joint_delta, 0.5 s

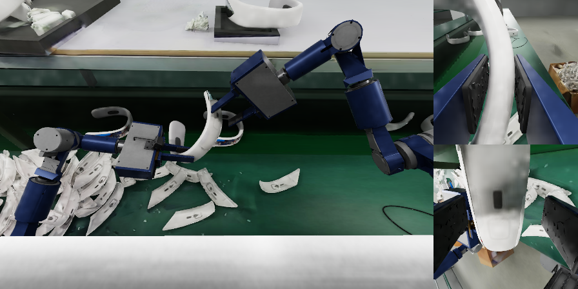R joints -33 80 63 -85 73 96 52, 508 -21 319, 5 73 -69, 0 -69 -73, 63. L joints -100 -80 108 -117 -82 77 54, 425 76 242, -1 -98 -20, -100 1 -3, 19. Torso joints 521. Base. Head 0 51. Camera 116 1 676, 62 0 -78, 0 -100 0

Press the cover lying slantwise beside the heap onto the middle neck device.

R524424553401549588627503 L498498518479692452323481 B500500500
